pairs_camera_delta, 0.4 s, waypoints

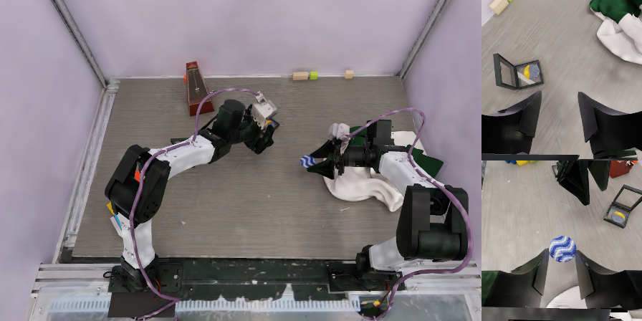R 209 2 937, -93 -5 38, 23 -85 47, 42. L 77 -83 1007, 76 -22 61, 53 75 -40, 57. Camera 951, -3 -50 -87

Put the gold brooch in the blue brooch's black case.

R: position x=+0 y=+2 z=+2 rotation rx=-0.9 ry=-0.4 rz=+0.2 grip=-4 | L: position x=+6 y=-17 z=+47 rotation rx=+0.3 ry=-10.4 rz=-22.1 grip=+1
